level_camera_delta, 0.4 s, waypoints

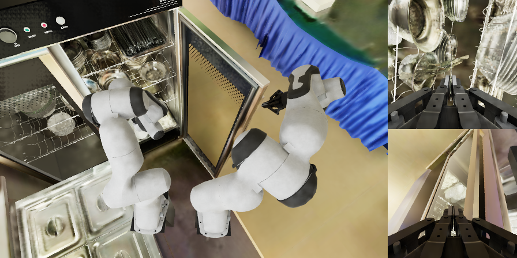R 376 811 588, -54 79 31, -26 19 -95, 1. L -337 1093 765, -52 31 79, -29 -94 17, 3. Camera 1259, 2 88 48, 100 -2 0

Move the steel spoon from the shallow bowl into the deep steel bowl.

R501504513499498500499 L489508499500502497497
